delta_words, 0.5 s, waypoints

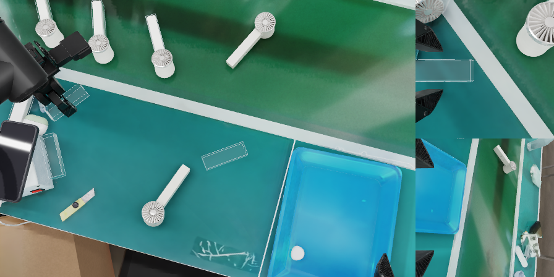R 374 794 -51, 0 60 80, 100 2 -2, 108. L -345 982 282, 0 100 0, 63 0 -78, 57. Camera 1013, 0 98 19, 100 0 0

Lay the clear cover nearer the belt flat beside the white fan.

L down 9 away 1 tipaway 0 close 6
